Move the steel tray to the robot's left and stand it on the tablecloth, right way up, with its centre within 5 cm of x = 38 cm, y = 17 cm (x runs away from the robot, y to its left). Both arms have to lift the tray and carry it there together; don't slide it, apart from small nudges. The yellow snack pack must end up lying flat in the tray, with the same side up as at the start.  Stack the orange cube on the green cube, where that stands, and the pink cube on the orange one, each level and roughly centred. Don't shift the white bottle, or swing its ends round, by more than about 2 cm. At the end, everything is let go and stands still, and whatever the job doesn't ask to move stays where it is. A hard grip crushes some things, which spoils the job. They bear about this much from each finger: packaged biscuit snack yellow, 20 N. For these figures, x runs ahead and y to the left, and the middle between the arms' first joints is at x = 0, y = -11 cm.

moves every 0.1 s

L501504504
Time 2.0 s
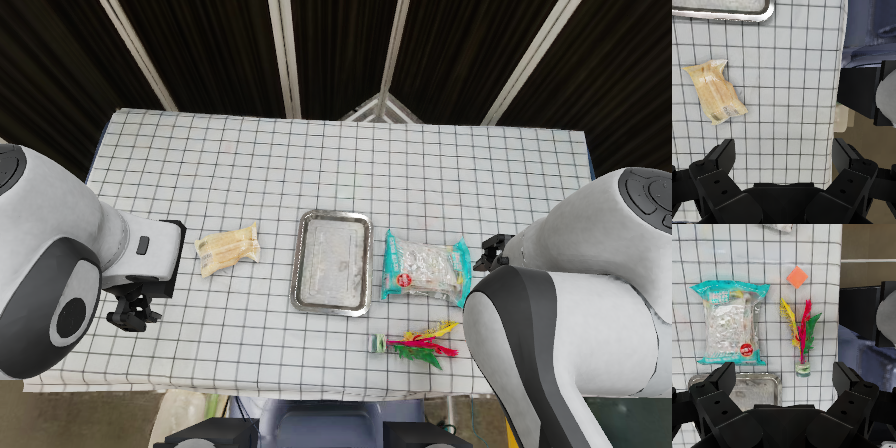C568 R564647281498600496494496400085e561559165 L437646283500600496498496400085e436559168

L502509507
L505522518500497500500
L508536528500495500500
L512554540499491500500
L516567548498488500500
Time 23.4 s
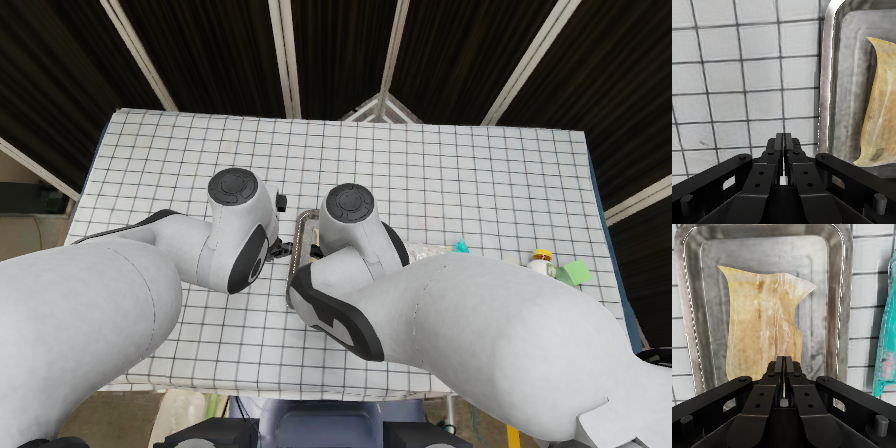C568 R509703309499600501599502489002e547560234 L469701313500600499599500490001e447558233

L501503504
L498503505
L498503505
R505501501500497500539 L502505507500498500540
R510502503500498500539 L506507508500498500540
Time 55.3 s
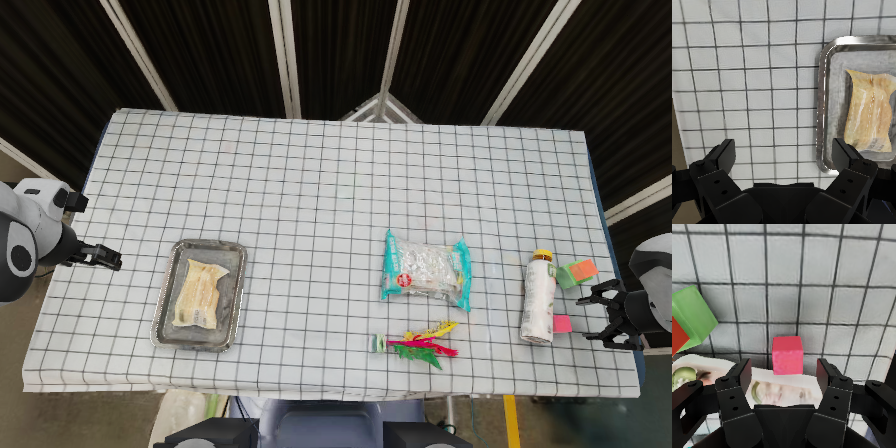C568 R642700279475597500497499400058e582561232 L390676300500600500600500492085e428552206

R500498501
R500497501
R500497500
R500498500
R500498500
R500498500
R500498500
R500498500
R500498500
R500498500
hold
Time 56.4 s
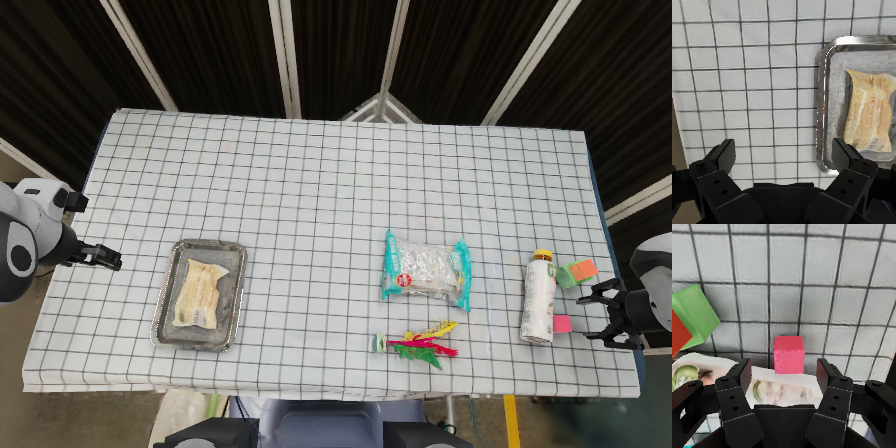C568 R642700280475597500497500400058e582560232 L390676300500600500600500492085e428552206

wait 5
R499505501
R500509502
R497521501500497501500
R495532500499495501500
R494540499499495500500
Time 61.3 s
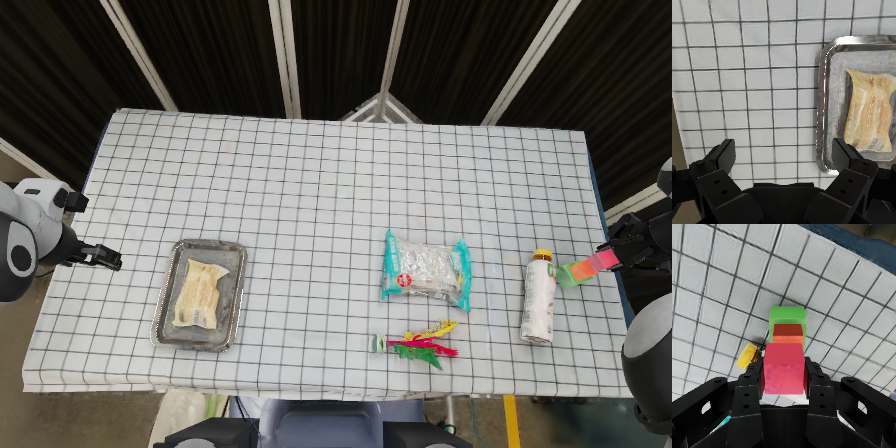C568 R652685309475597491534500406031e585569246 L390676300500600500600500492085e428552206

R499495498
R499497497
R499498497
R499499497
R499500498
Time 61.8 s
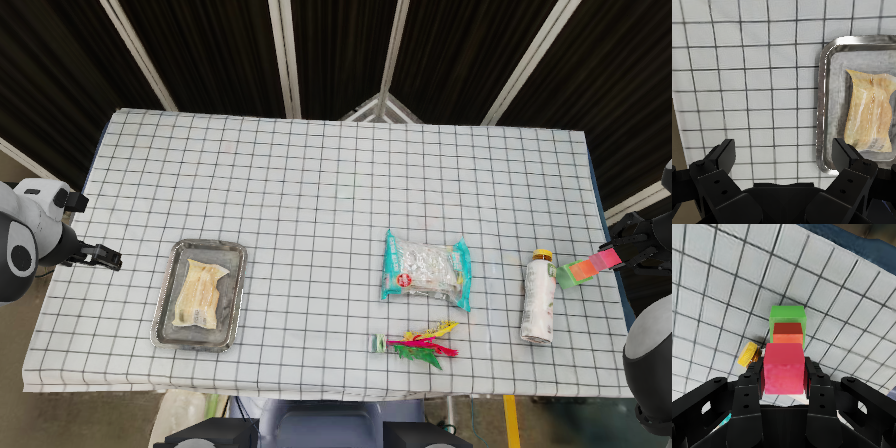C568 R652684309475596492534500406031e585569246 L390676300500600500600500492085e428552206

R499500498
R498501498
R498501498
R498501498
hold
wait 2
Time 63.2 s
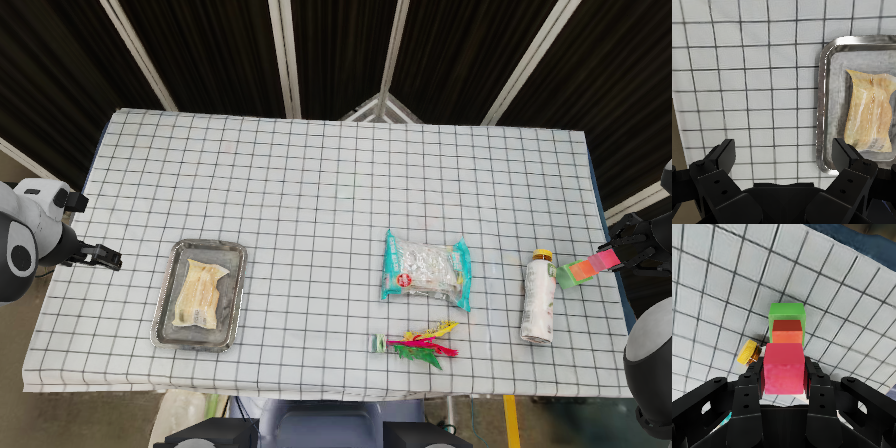C568 R651684309475596491533500406031e585569245 L390676300500600500600500492085e428552206

R501508499
R500515499500497499490
R500520499500496499490
R500521500500496500490
R501520501500496500490
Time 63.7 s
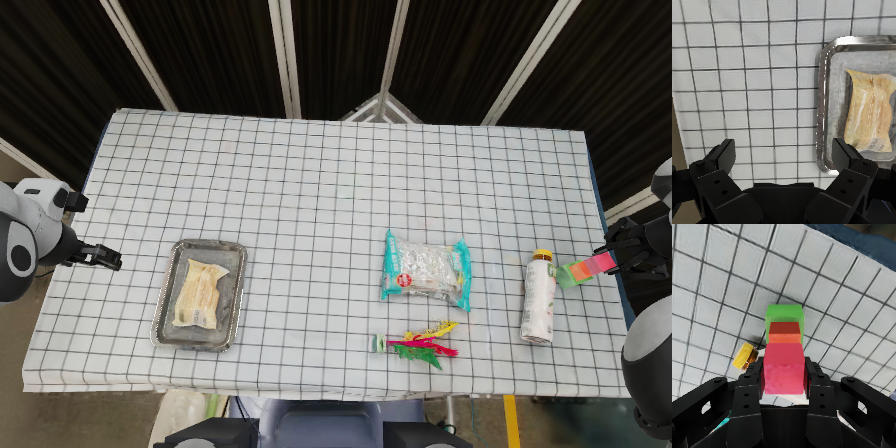C568 R651687308476597491534500406031e584569245 L390676300500600500600500492085e428552206

R502516503500497500490
R504513504
R504511504
R504510504
R504510504
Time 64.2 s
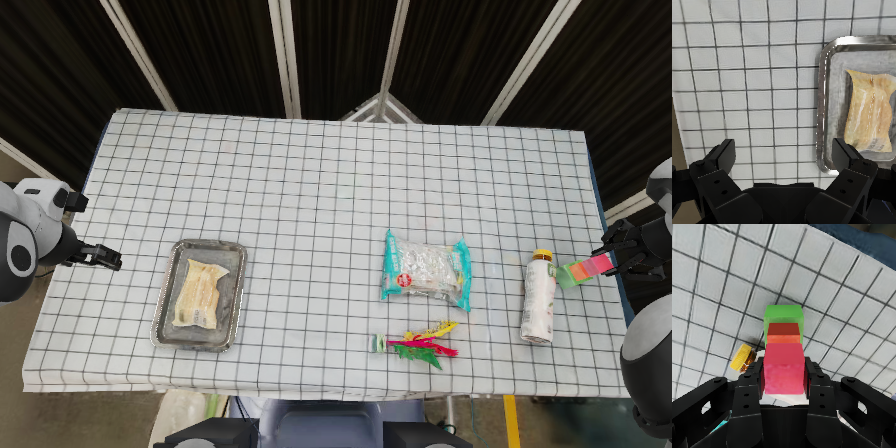C568 R650688307477597491534500406031e585569246 L390676300500600500600500492085e428552206

R504510504
R504509504500498501540
R503507504500498501540
R503504505500499501540
R503500505501500501540
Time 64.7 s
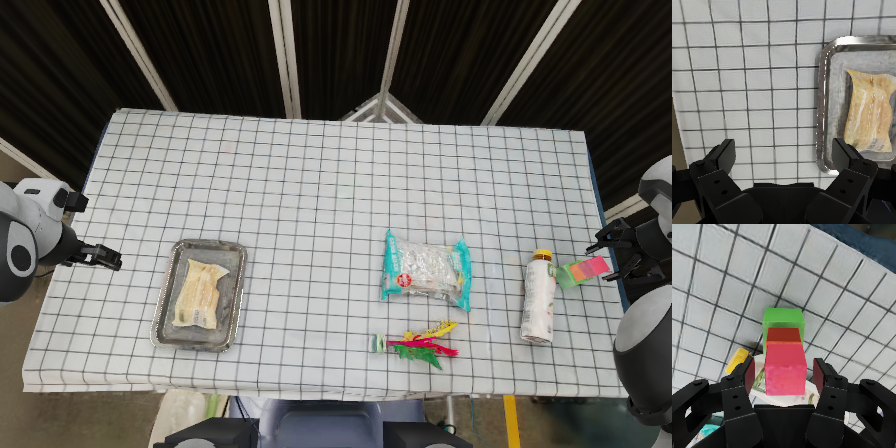C568 R651692308477597489537498407058e585571248 L390676300500600500600500492085e428552206

R502498504501501501533
R501497502501501501521
R499492500501501502509
R497489499
R496476499
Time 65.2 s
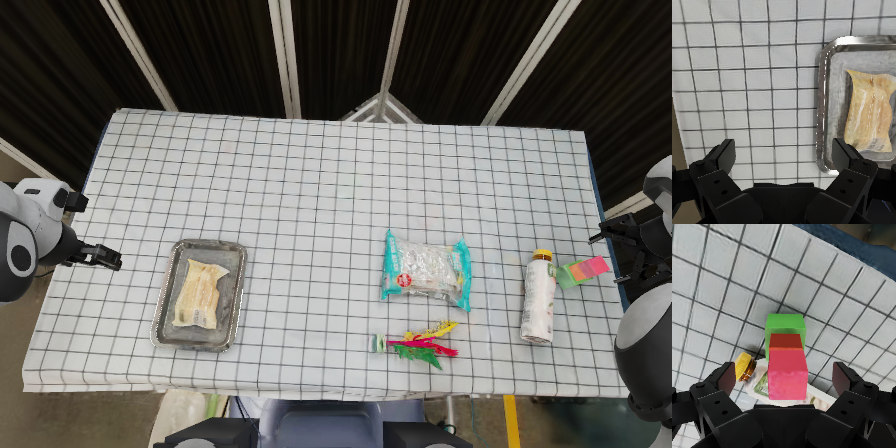C568 R653690309477597490536499407085e586571248 L390676300500600500600500492085e428552206

R495464499
R494448498
R494436495
R494433492
R494435489
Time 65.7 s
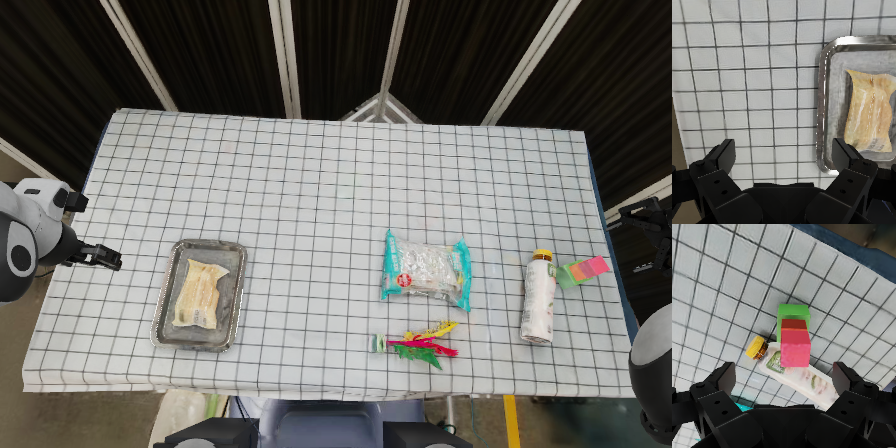C568 R653675311475596493537503407085e585568244 L390676300500600500600500492085e428552206

R494450488497502498500
R493464488496502498500
R493480488496502498500
R494490489495501498500
R494495489495501498500
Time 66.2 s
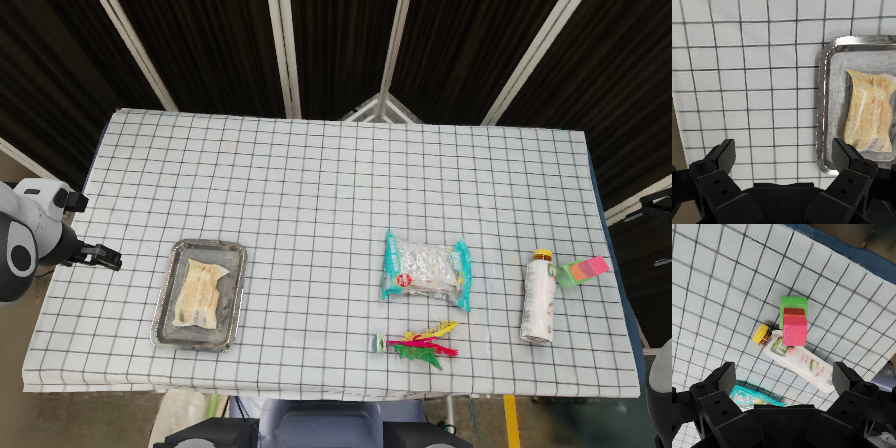C568 R653664311475597494537504407085e584565239 L390676300500600500600500492085e428552206

R494496489495501498500
R495496490496502498500
R495496490496502498500
R495496491497501499500
R494496493
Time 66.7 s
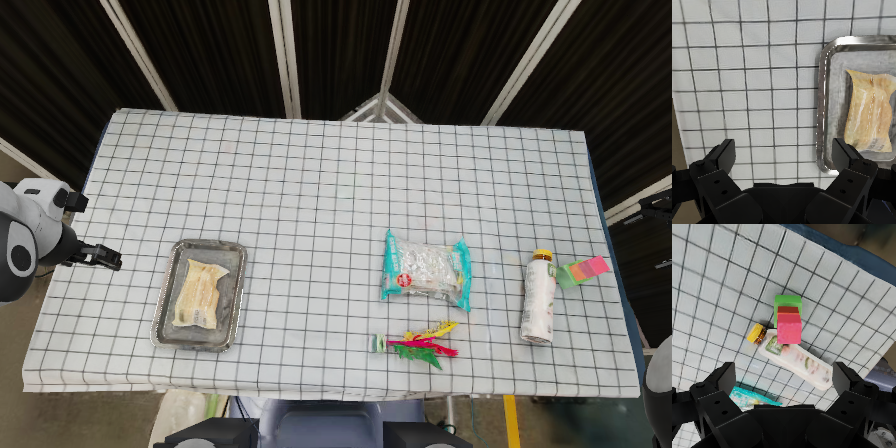C568 R652664310476597490537500407085e583564239 L390676300500600500600500492085e428552206

R495497494
R496498496
R498499497
hold
hold
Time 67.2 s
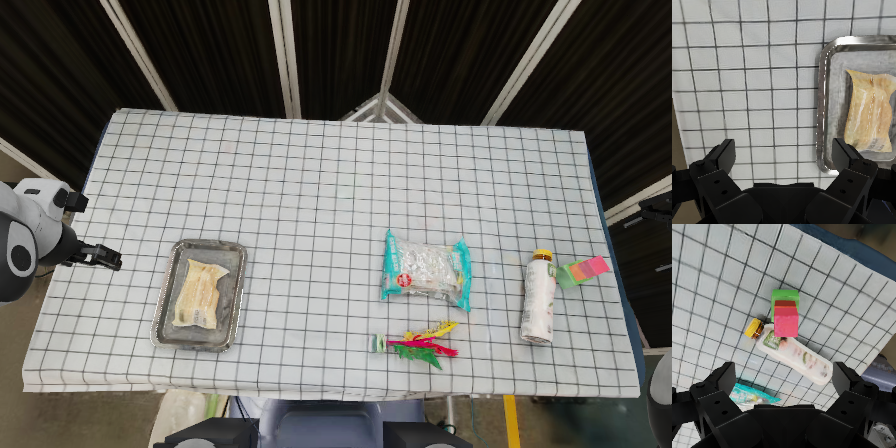C568 R651663308475596490536500407085e582563237 L390676300500600500600500492085e428552206

R501501501
R502501502
R502501502
R502501502
R502501502
R502501502
R502501502
R502501502
R501501502
R501501501
hold
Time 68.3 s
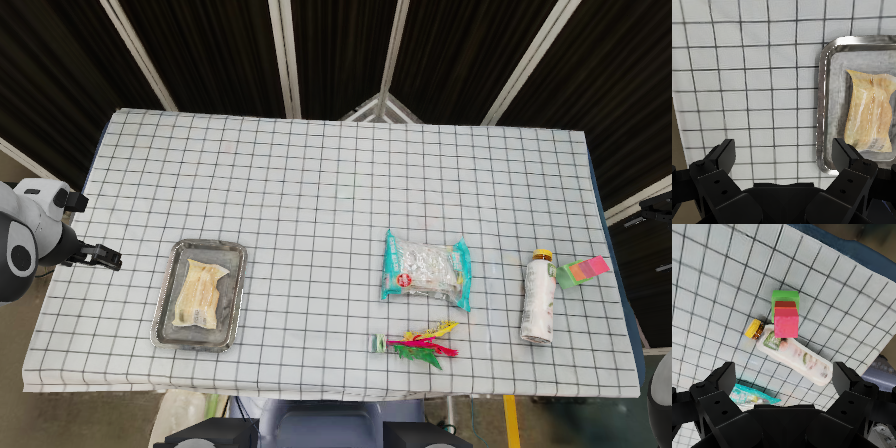C568 R651663308476597491536500407085e582563237 L390676300500600500600500492085e428552206

hold
hold
hold
hold
hold
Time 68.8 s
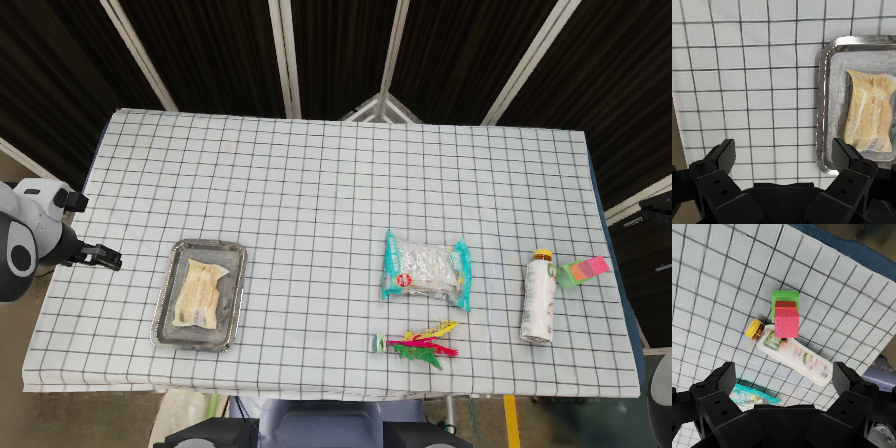C568 R651663308476597491536500407085e582563237 L390676300500600500600500492085e428552206

hold
hold
hold
hold
hold
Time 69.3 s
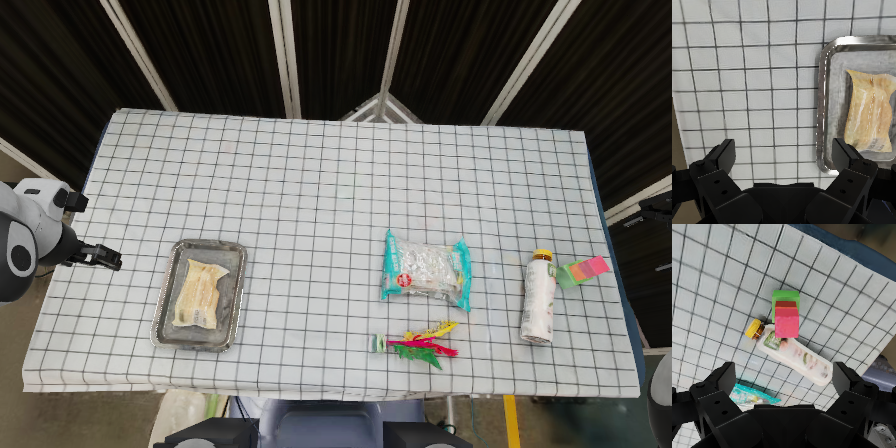C568 R651663308476597491536500407085e582563237 L390676300500600500600500492085e428552206

done
